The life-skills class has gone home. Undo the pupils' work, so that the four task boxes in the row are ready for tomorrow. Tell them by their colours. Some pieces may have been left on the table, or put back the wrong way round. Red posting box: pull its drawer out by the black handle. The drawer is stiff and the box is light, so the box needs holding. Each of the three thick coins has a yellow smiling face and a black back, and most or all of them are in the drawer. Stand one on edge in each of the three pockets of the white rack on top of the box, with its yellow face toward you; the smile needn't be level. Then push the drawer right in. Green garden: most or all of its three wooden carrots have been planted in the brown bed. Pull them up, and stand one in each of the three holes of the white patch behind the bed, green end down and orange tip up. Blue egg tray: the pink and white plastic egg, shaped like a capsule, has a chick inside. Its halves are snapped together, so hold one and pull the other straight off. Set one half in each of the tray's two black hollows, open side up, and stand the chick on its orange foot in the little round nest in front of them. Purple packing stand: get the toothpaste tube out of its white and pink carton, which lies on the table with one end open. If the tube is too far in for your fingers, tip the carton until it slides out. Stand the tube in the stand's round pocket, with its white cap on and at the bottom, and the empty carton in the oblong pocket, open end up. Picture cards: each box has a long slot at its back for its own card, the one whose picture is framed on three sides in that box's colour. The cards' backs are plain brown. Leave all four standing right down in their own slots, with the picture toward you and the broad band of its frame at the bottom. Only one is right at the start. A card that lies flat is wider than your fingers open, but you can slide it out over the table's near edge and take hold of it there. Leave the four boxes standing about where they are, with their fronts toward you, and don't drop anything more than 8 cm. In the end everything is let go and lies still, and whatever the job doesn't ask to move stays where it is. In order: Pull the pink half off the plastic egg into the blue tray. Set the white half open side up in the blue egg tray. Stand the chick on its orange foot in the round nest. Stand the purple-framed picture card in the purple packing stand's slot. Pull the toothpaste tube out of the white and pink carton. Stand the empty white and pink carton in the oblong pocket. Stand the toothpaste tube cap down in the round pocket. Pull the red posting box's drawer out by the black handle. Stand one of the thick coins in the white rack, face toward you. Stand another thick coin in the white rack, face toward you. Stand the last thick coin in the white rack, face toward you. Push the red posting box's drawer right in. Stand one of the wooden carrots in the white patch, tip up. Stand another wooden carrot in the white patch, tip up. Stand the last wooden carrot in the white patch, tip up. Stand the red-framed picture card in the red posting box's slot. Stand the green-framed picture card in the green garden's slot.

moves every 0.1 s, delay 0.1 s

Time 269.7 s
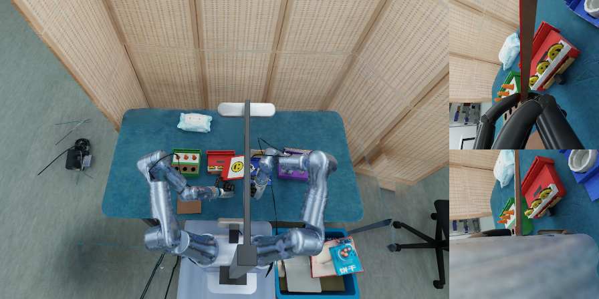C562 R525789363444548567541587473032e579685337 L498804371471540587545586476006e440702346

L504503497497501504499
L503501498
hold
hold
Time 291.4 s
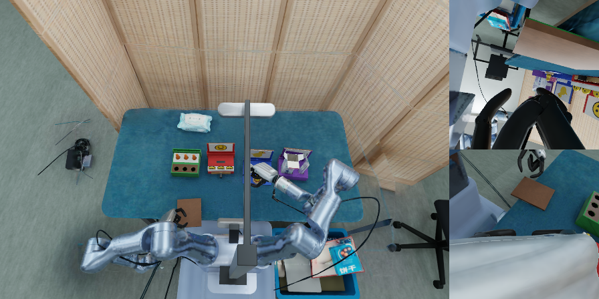C562 R528780358426558466449486585020e600699333 L453820321593528522471527592034e392731275

L502499491492489488500
L503499491493489488496
L504498491493488487500
L504499491493488487500
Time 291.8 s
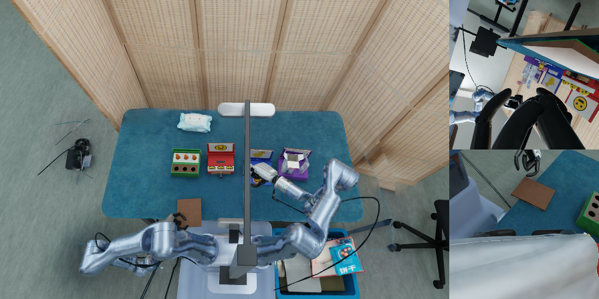C562 R528780357426558465449486585020e600699333 L453820318593516534463541583034e392730273

L505498491493488487500
L505499491493489488500
L506499492493489487500
L506499493493489487500
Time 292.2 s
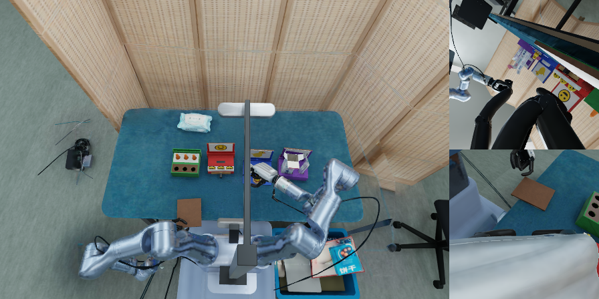C562 R528780357426558465449486585020e600699333 L455820314587503549458557571034e392730270

L505499492493489487500
L504499493493488487500
L504500493494489487500
L503502494494489487500
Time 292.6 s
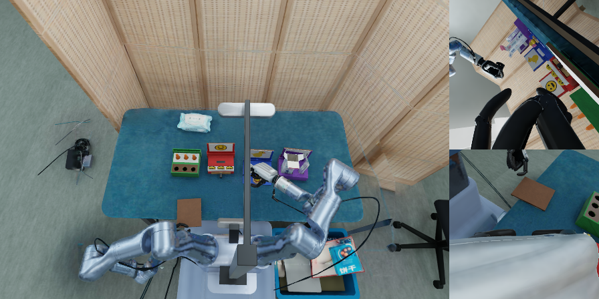C562 R528780357426558465449486585020e600699333 L456820311577493564460573556034e393730269

L502503494493490487500
L502504496493489488500
L502506497493489488500
L502507497492488488500
